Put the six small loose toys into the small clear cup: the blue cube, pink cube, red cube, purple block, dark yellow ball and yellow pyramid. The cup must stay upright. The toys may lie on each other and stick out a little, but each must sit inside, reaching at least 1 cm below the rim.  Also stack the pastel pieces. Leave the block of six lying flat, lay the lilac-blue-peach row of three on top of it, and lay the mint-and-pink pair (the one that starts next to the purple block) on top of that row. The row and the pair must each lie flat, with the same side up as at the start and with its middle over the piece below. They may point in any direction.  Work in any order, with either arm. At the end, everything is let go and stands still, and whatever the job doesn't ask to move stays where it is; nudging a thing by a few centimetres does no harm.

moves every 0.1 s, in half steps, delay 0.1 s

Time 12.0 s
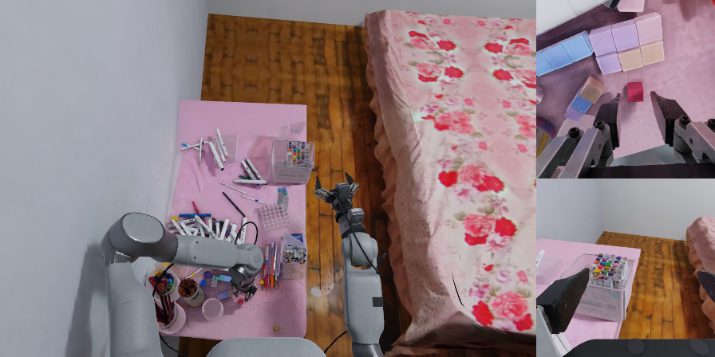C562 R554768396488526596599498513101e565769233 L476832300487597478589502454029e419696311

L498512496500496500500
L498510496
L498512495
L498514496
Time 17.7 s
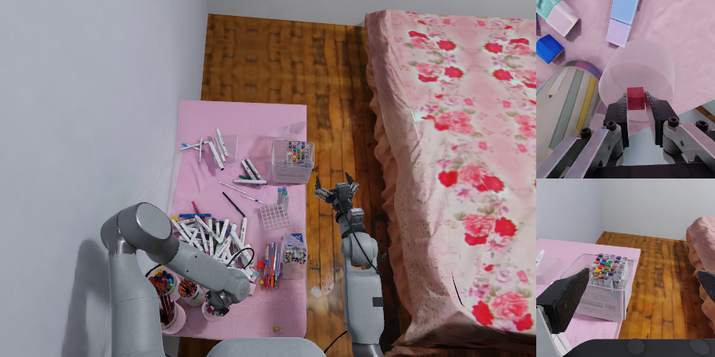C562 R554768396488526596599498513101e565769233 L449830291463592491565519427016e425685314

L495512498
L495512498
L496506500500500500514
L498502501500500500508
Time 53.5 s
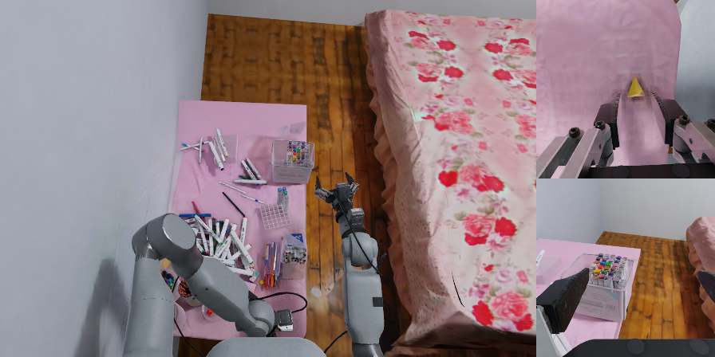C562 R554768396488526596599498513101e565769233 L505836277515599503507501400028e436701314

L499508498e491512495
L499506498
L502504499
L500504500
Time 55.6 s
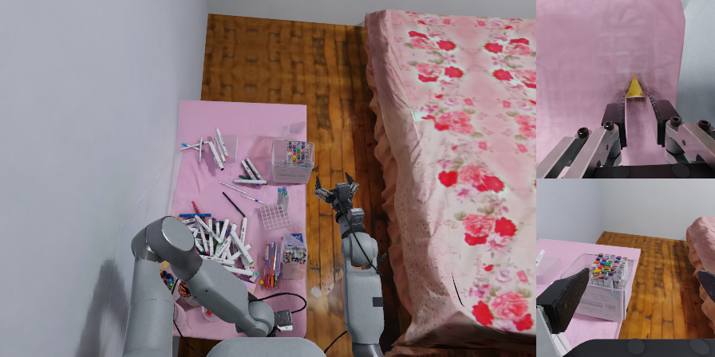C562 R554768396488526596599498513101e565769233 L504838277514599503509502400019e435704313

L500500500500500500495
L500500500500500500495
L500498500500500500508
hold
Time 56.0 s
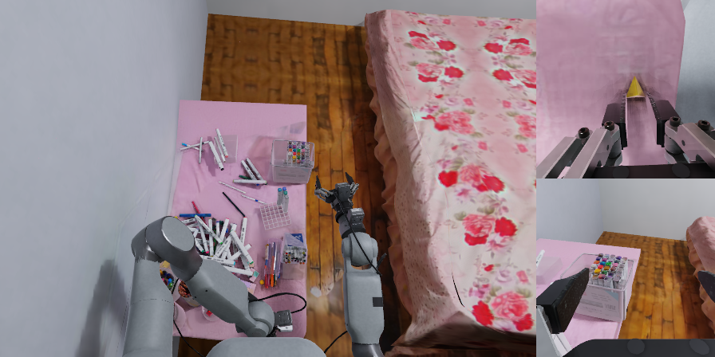C562 R554768396488526596599498513101e565769233 L504838277514599503509502400018e435704313

hold
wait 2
L496480502
L493460503
L479442507501502502500
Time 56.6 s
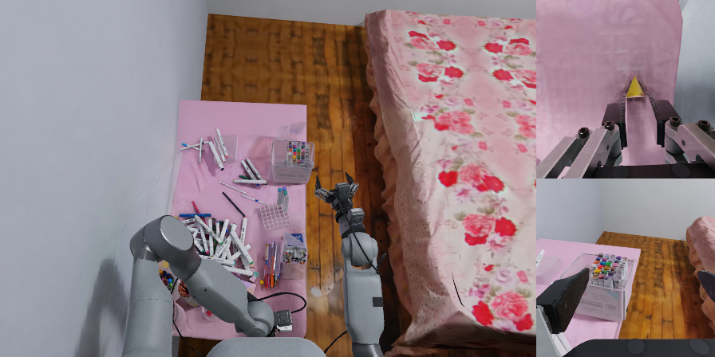C562 R554768396488526596599498513101e565769233 L504835276514599503509501400018e434702313

L465436511501502506500
L445446520500502511500
L432458528499502513500
L407470537498502516500e490410502
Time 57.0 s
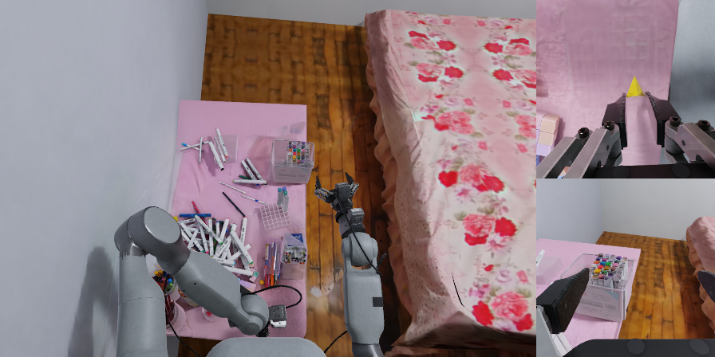C562 R554768396488526596599498513101e565769233 L495825279509600502508502400018e429690314

L392476543499502518500e496402500
L382478550501504522500
L381478548501502522500
L391480544500502520500
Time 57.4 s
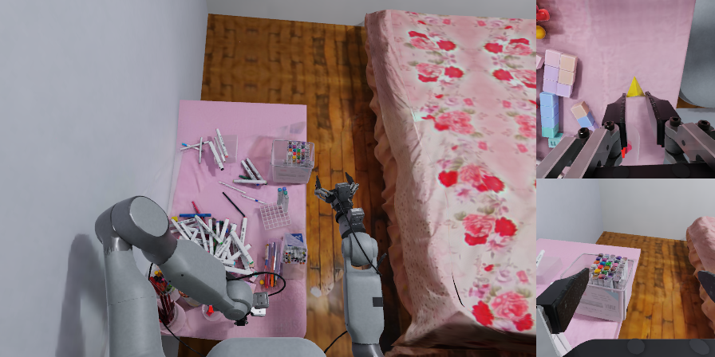C562 R554768396488526596599498513101e565769233 L475820287496600501505501400018e426674313

L396484542499502518500e516428491
L419498534499500513500e534446498
L431510533503502512500
L456522515501502506500
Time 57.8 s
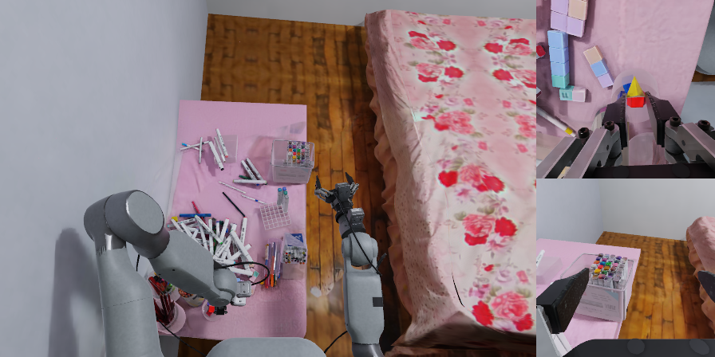C562 R554768396488526596599498513101e565769233 L457818294486599501504501400018e427664312

L475528507
L489520500e518510505
L493508499e517502503
hold
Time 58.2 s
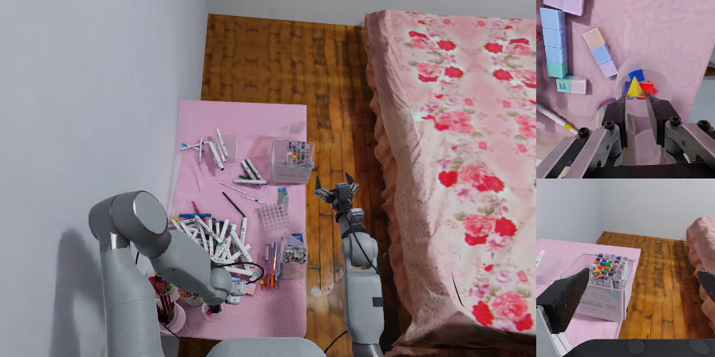C562 R554768396488526596599498513101e565769233 L453821296484599501504502400018e428665312

hold
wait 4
L501506497
L499510494
L498512490
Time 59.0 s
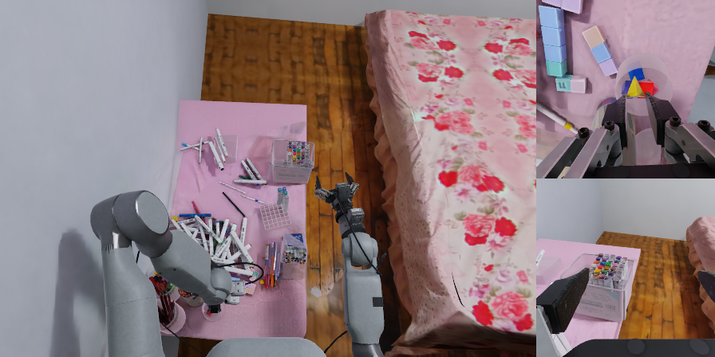C562 R554768396488526596599498513101e565769233 L452822295484599501504502400018e429665313

L497512488
L500512489
L500512489
L499514492
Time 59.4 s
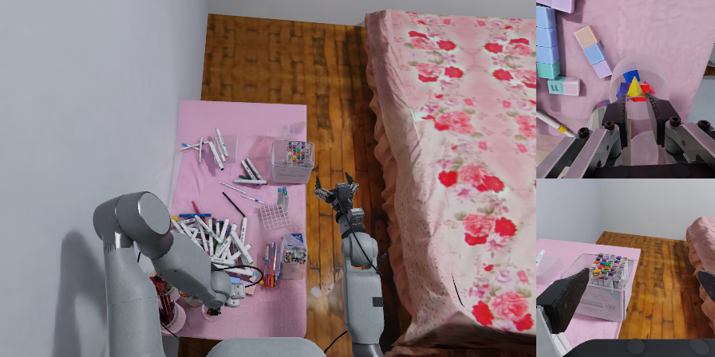C562 R554768396488526596599498513101e565769233 L452824294484599501503502400018e429667313

L497514493
L498512495
L498512496
L497514497
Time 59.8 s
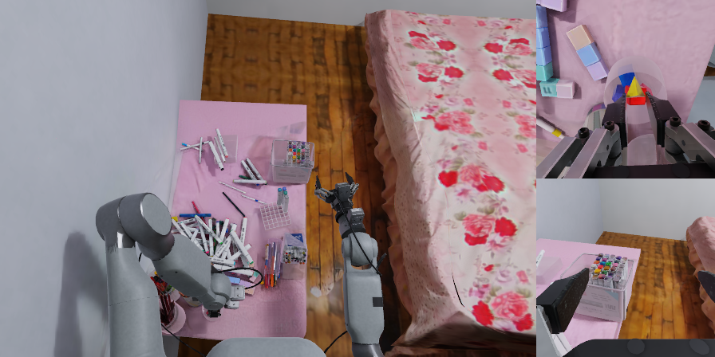C562 R554768396488526596599498513101e565769233 L452826293484599501504501400018e429670314

L497512497
L499506498501500502514
L500502500501500502508
L501502497500500500505
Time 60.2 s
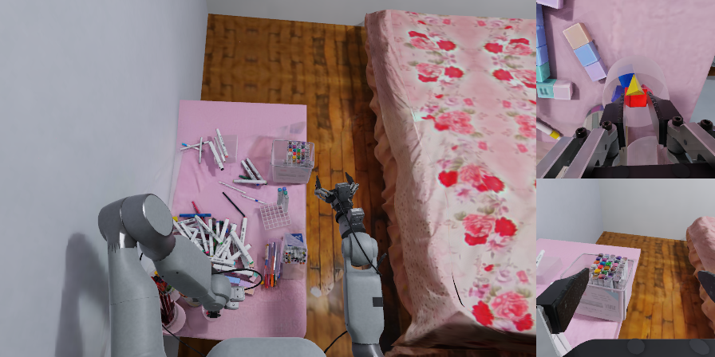C562 R554768396488526596599498513101e565769233 L451827293483599501504502400024e430671314

hold
hold
hold
hold
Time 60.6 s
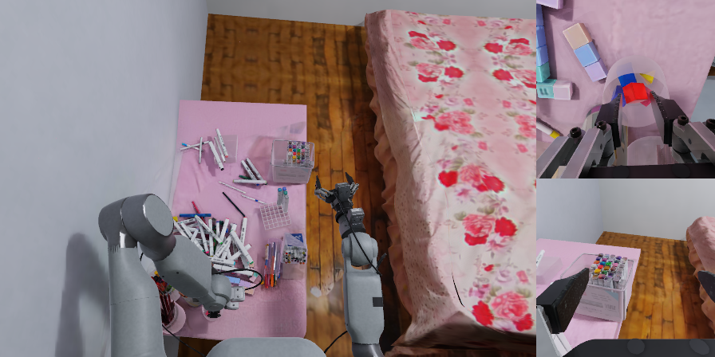C562 R554768396488526596599498513101e565769233 L451828293483599501504502400027e430671314

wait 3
L508478503
L515458504499498498500
L529456511498496495500
L538466516496496491500
L558490531497494484500
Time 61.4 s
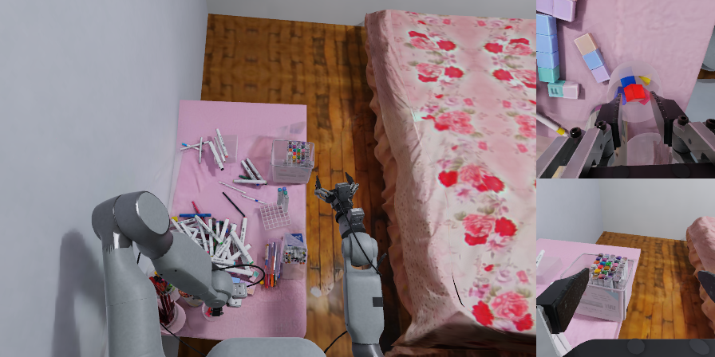C562 R554768396488526596599498513101e565769233 L455821293486599499505500400027e429666313

L573508546497492479500
L589520559501488478500
L603524564506488478500
L605518565507488477500
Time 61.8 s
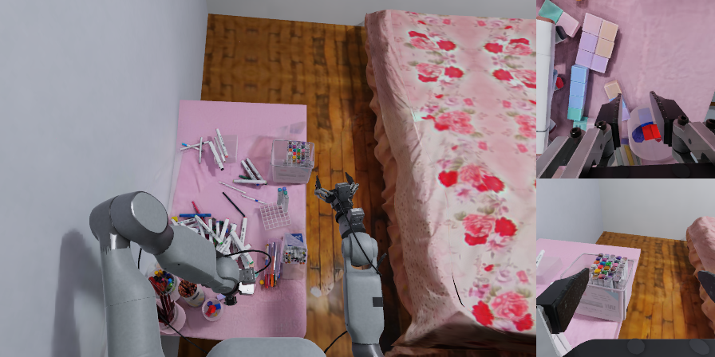C562 R554768396488526596599498513101e565769233 L471823302500600498511498401027e428668313

L601512565510490478500e488548503
L578514557508492483500e486548502
L561518545504494485500
L537524529500496491500
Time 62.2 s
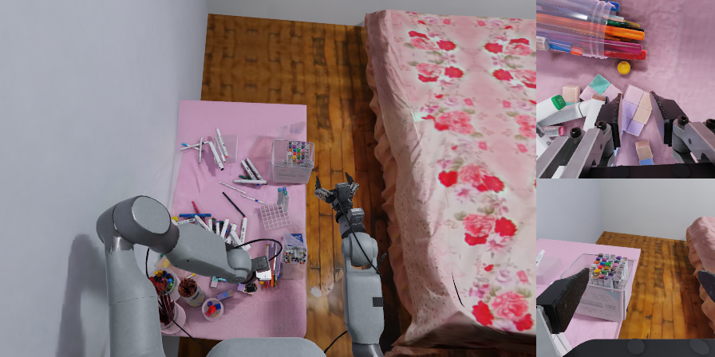C562 R554768396488526596599498513101e565769233 L489826314514599504518502402027e427676314

L520528515
L509518505e496526500
L504506500e490516498
hold
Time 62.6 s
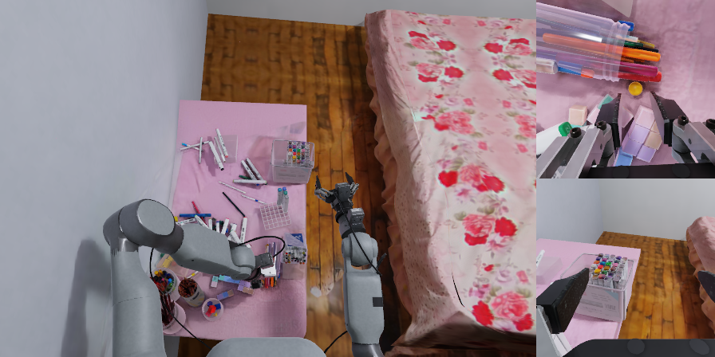C562 R554768396488526596599498513101e565769233 L493830317517599505519502402027e428682314

hold
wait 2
L500506500
L500512500
L502510499
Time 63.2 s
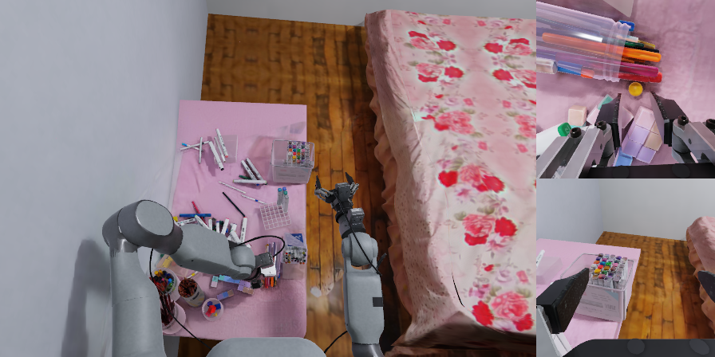C562 R554768396488526596599498513101e565769233 L493831317517599504519501402027e427683314

L502510499
L502514499e492518497
L500512500e490518498
L501510497
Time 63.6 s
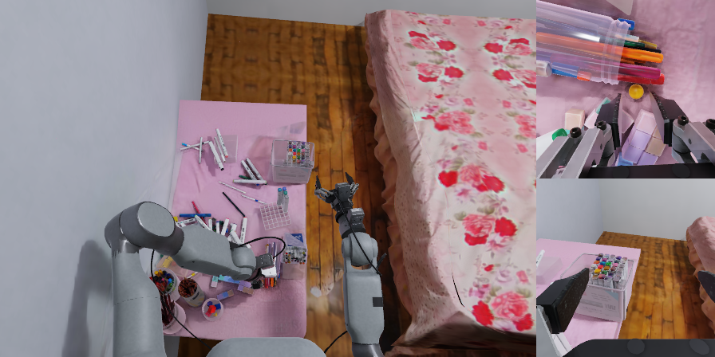C562 R554768396488526596599498513101e565769233 L493833317516599504519501402027e427685314

L503512501
L502510499
L503510501
L503512501
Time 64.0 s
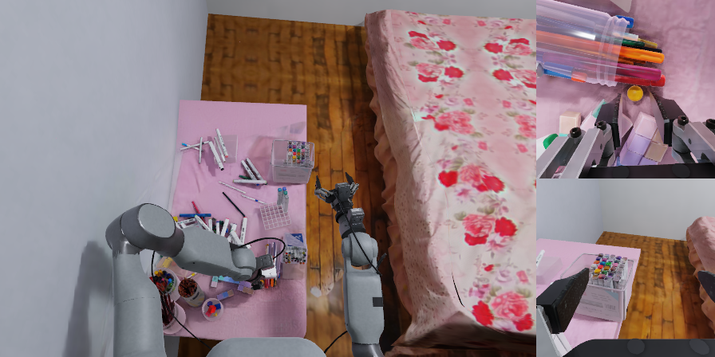C562 R554768396488526596599498513101e565769233 L493835316517599504519501402027e427687314

L503510501
L500508500
L500508500e492514497
L500508500502500499474e492512497
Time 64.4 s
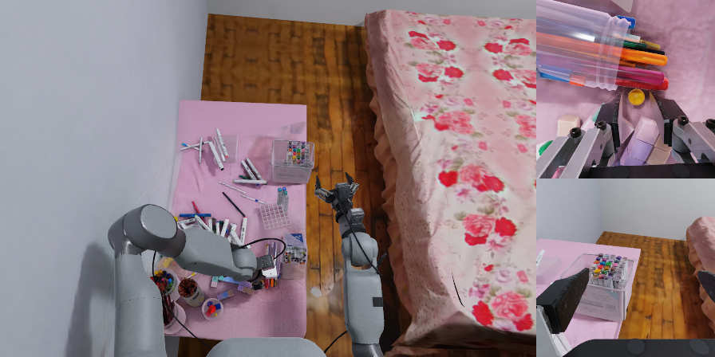C562 R554768396488526596599498513101e565769233 L494837317517599504519501402027e427689314

L502504499499500498474
L500500500500500500483
L498500501500500500486
L498500501500500500486
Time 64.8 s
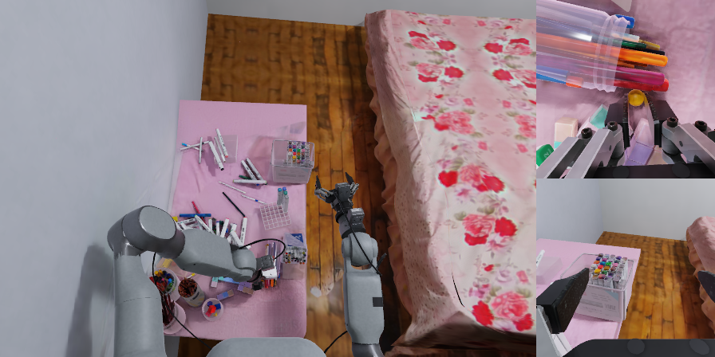C562 R554768396488526596599498513101e565769233 L494837317517598504519501402015e426689314

L500500500500500500486
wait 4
L496478500501500502504
L490458498
L484432494501504502500
L478418490502506504500
L472428482501510508500
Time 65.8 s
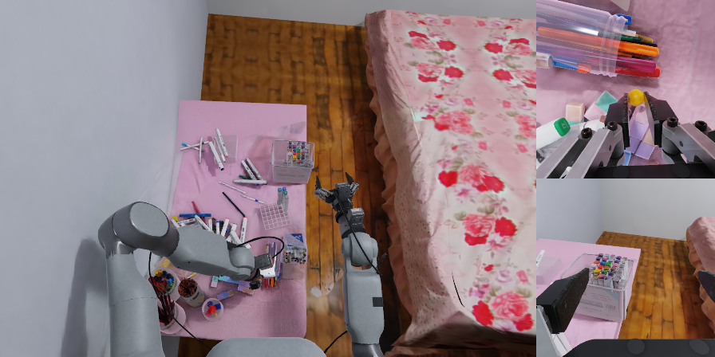C562 R554768396488526596599498513101e565769233 L491829316515599505518502402015e424683313

L466444473500512511500
L449470464501518517500
L431486458502522519500e531448501
L412496449502526519500e526450499
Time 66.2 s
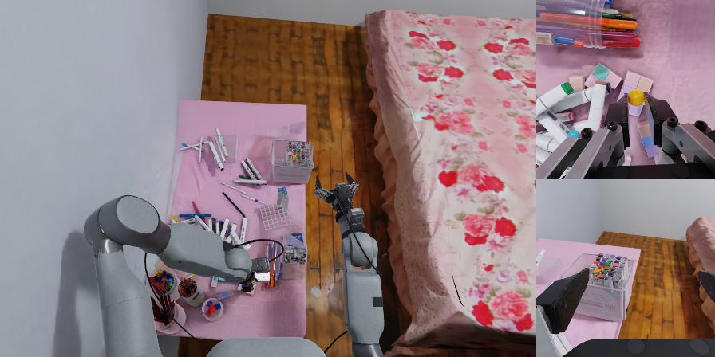C562 R554768396488526596599498513101e565769233 L483819311507600504508504400015e422672312

L392498449504530518500
L393498442499522513500
L403496438497514512500
L425504450496508511500e503484497
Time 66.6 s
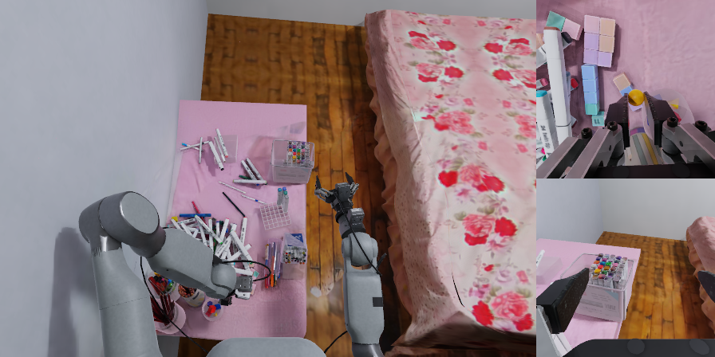C562 R554768396488526596599498513101e565769233 L463819301497600506490505401015e424665311

L446512458494506507500e512496501
L468520477497502503500
L481526487
L492518492
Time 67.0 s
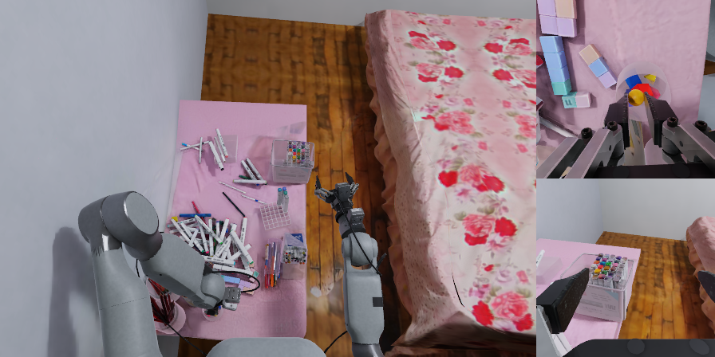C562 R554768396488526596599498513101e565769233 L454822294493600504487503401015e424664311

L497508497
hold
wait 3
L500506500
L500512500
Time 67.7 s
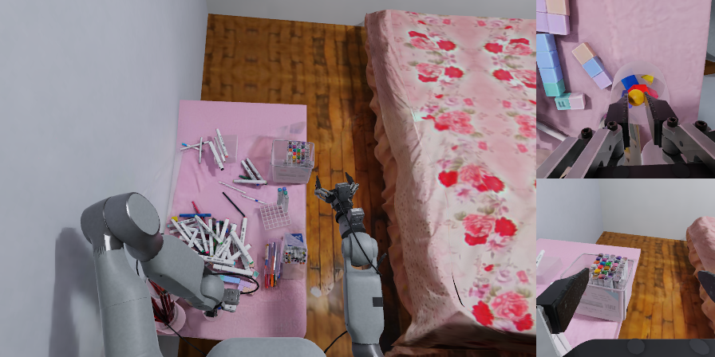C562 R554768396488526596599498513101e565769233 L453823294493600503487502401015e424667312

L500510500
L500510500
L498512501
L500510500
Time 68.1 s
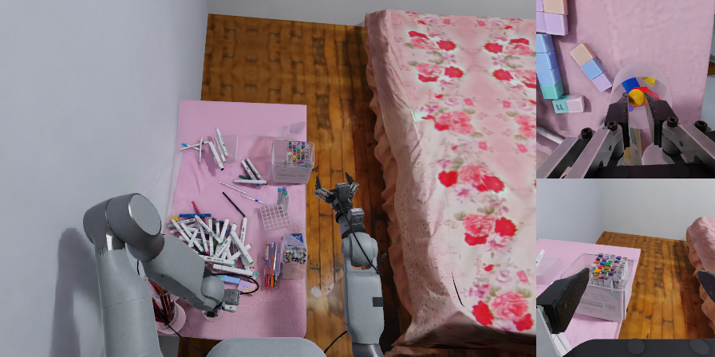C562 R554768396488526596599498513101e565769233 L453826294493600503487502401015e424668312

L497512499e511508504
L498514501
L496510500
L497504499499500503514
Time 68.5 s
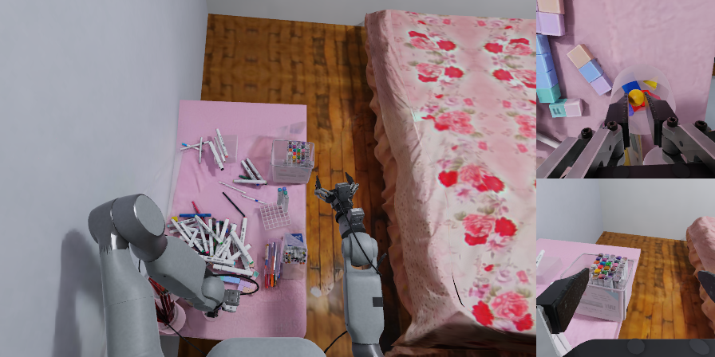C562 R554768396488526596599498513101e565769233 L453828294493600503487503401015e426670313

L499500498498502501508
L502500499500502500505
hold
hold
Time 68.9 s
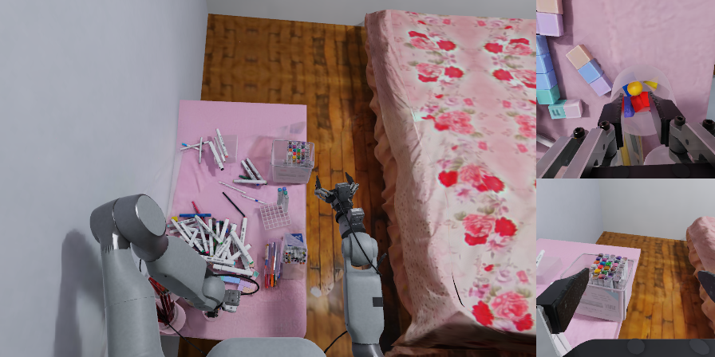C562 R554768396488526596599498513101e565769233 L453828294493600503486502401023e426670313

hold
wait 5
L503484501500496500500
L503468503500494500500
L511468515500486500500
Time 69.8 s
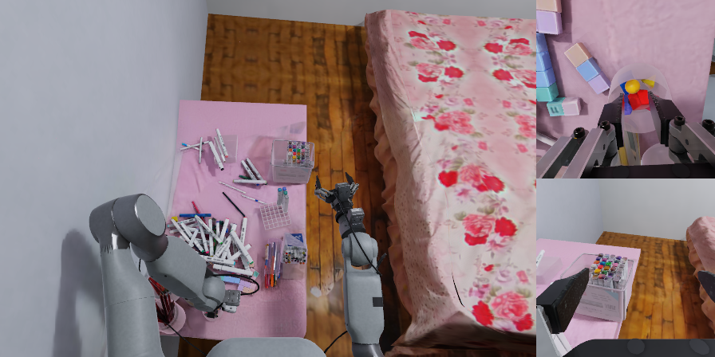C562 R554768396488526596599498513101e565769233 L453826294492600503488502401023e426670313

L513478520500480500500
L522492534501470497500
L526500543502460499500
L528504549502458499509e501508502
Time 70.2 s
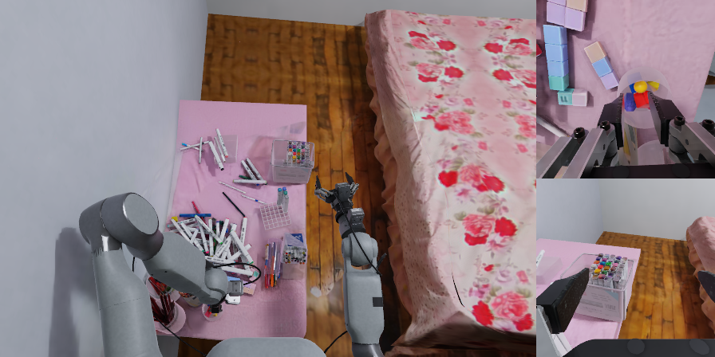C562 R554768396488526596599498513101e565769233 L456823297491600501506501400023e423667312

L528504544502462499509e511506504
L518512540504472498507
L513520529504480498500
L505528515502488499500
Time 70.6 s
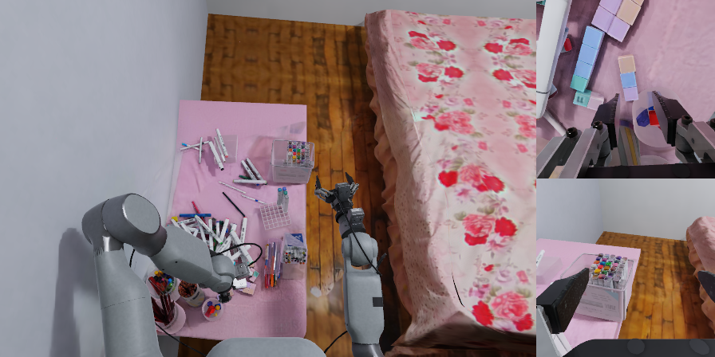C562 R554768396488526596599498513101e565769233 L460825304492600499530502404031e424669312

L504532509e517524508
L501522506e518512505
L497508503
L497502503
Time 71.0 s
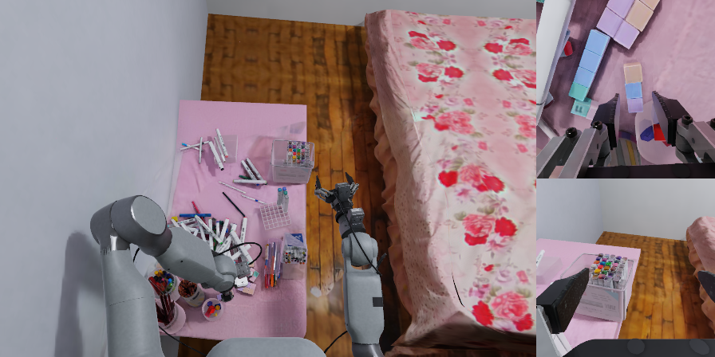C562 R554768396488526596599498513101e565769233 L461829305492600500533502406031e425673313

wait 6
L500506500
L499512498
L499510498
L498510501
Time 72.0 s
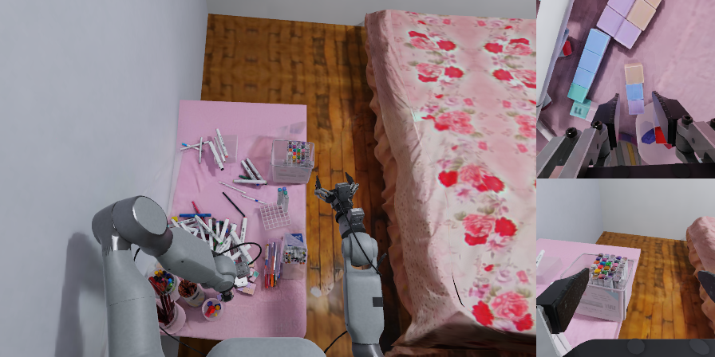C562 R554768396488526596599498513101e565769233 L461831305492600499533502406031e426674313

L499512503
L498510501
L498510501
L499512503
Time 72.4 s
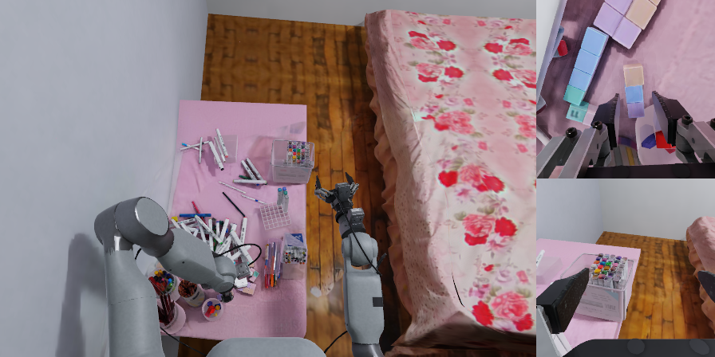C562 R554768396488526596599498513101e565769233 L461833305492600499533502406031e426676314

L500510500
L500510500
L498512501
L497510503
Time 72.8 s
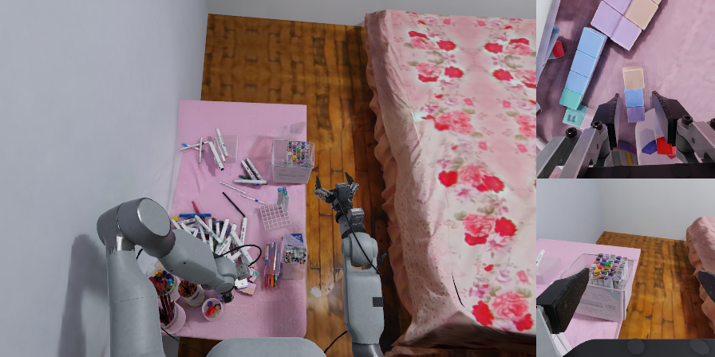C562 R554768396488526596599498513101e565769233 L461835305492600499533502406031e426678314

L496508502
L499508503
L500506500500498500469
L501502502500498500469
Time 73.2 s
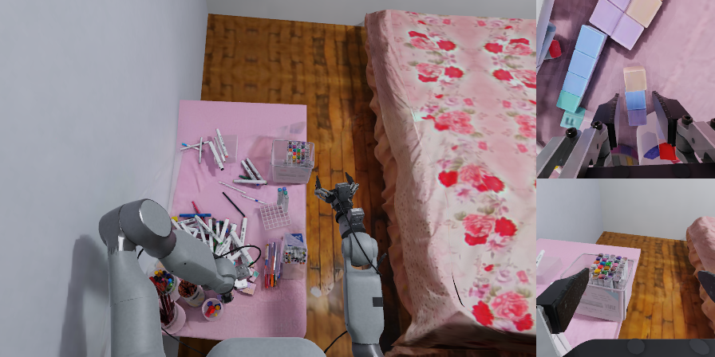C562 R554768396488526596599498513101e565769233 L460836305492600499533502406027e427679314

L501500502500500500479
L501500502500500500483
L501500502500500500483
L501500502500500500483
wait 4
L499480503500504500504
L498460505500506500500
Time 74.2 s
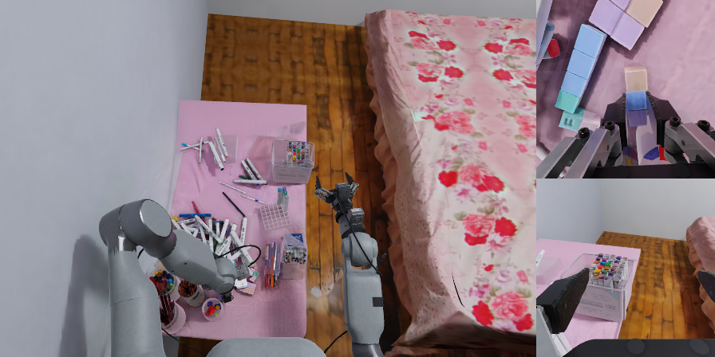C562 R554768396488526596599498513101e565769233 L460836305492600499533502406018e427679314

L493452510500516500500
L490458511497524499500
L492470512496532500500
L497478517496538502500
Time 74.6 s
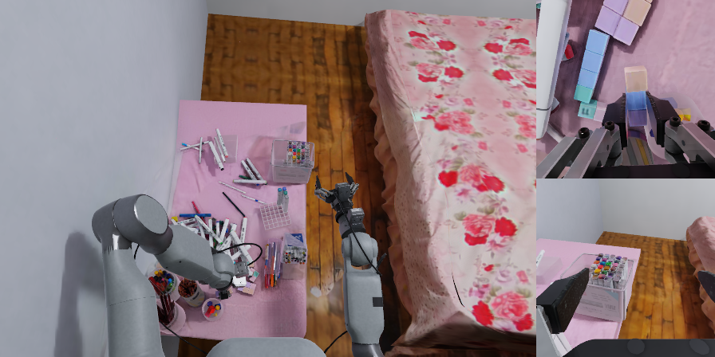C562 R554768396488526596599498513101e565769233 L460829307493600499520500402018e428671313

L515486515496538502500
L532492514497534503500e533496505
L549492507501534502500e528504505
L562490501504534498500
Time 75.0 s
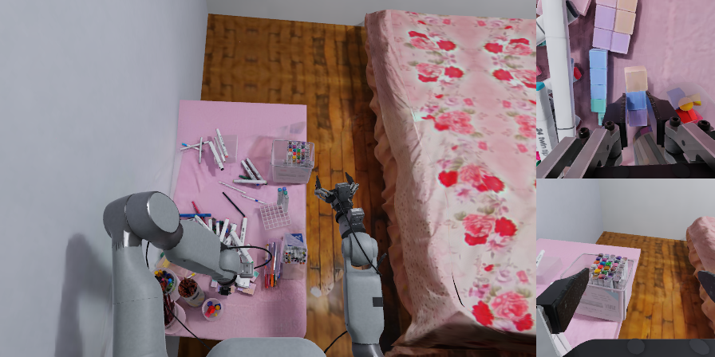C562 R554768396488526596599498513101e565769233 L463826309490600499493498400018e435668314

L552492494503530497500
L536494497505526496500
L523504503504516498500e492518501
L519514503502508499500e484530503
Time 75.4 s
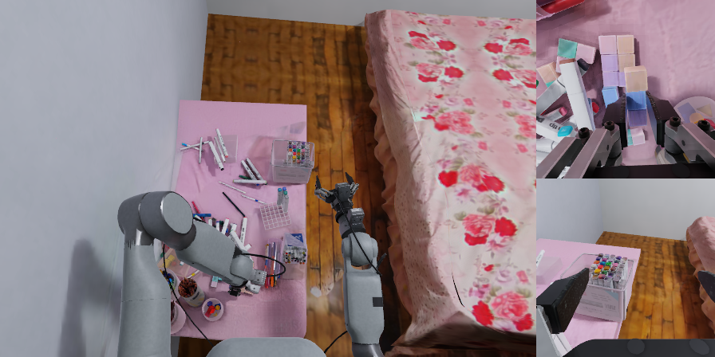C562 R554768396488526596599498513101e565769233 L472825310492600504473501404018e440668315

L515514500
L506504499
hold
hold
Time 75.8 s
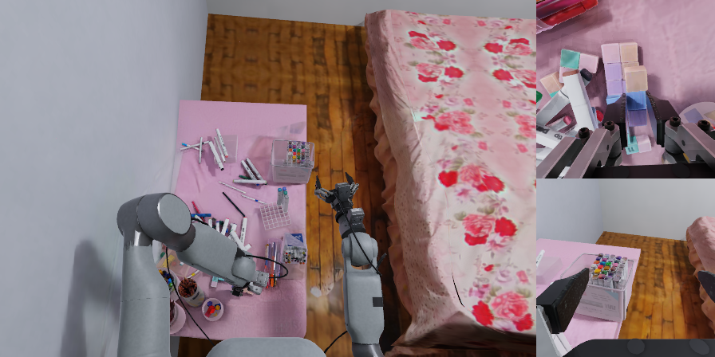C562 R554768396488526596599498513101e565769233 L474827310493600504471502404018e439671315

hold
L507502501
L510504502
L514506502
L514508502
L515508504e494518501
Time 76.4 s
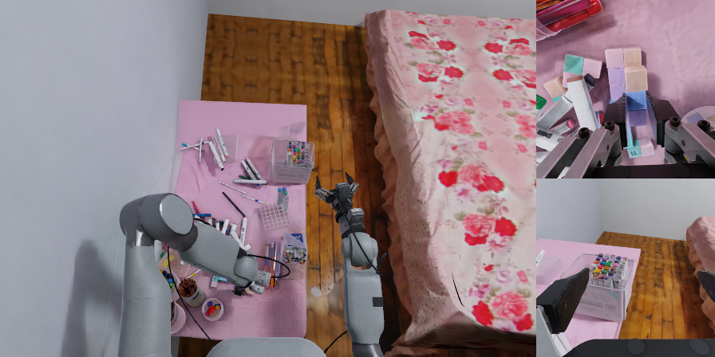C562 R554768396488526596599498513101e565769233 L476828311493600504471502404018e440673315

L512506503e489518500
L514508502
L514508502
L512506503
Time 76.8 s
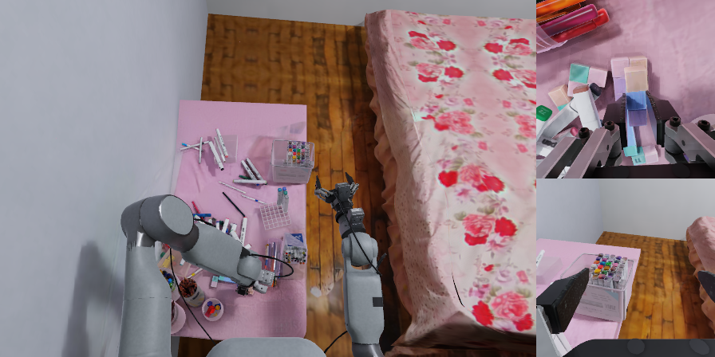C562 R554768396488526596599498513101e565769233 L478829312493600504471502404018e439675316

L507506501
L501508502
L499508498
L499508498e489512500
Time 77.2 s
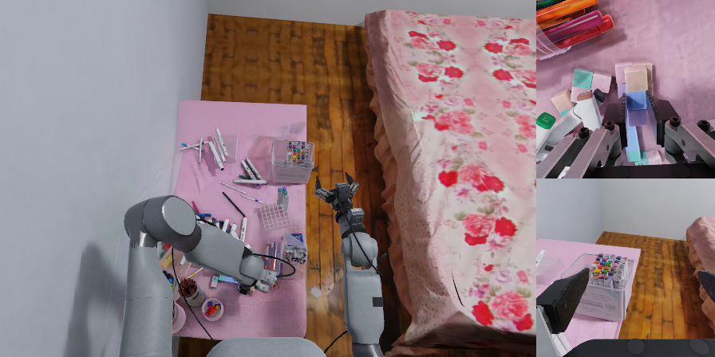C562 R554768396488526596599498513101e565769233 L480830312493600504471502404018e440677316

L497508499e489512500
L500506500
L502504499
L502504499
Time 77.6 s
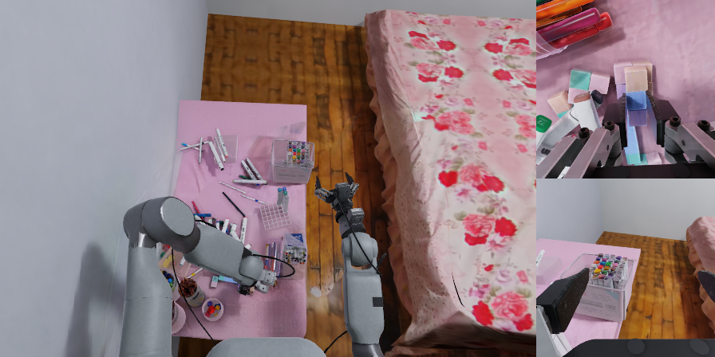C562 R554768396488526596599498513101e565769233 L479832312493600504471502404018e439679316

L500502500500500500514
L501502502500500500511
L500502500500500500508
hold
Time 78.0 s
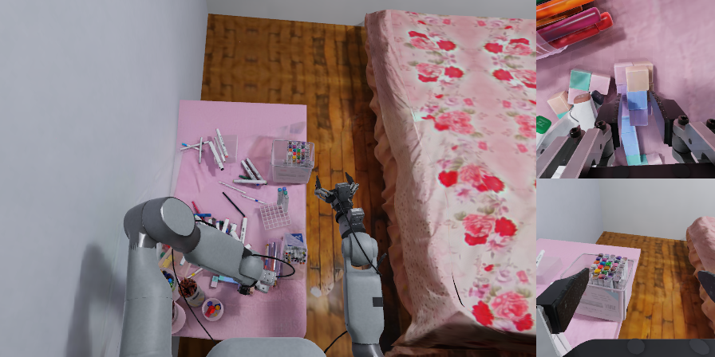C562 R554768396488526596599498513101e565769233 L479832312493600504471502404028e439678316

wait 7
L502478499497504499500
L501458497497506499500
L495450502497512499500
L489454500495520498500
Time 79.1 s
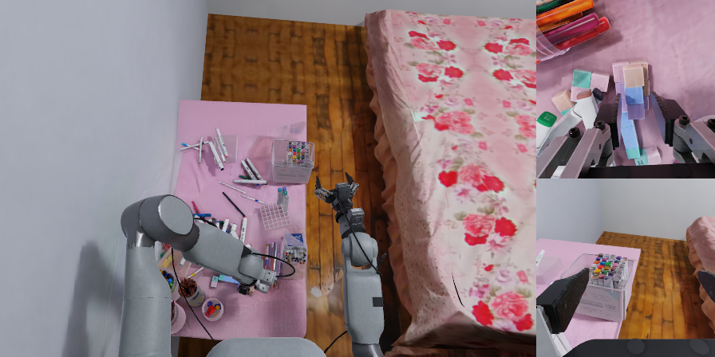C562 R554768396488526596599498513101e565769233 L480828311494600503468500405028e439675315

L478468499493530499500
L469478499490538498500e475474493
L463490495488542499500e463492495
L463496497488542497500
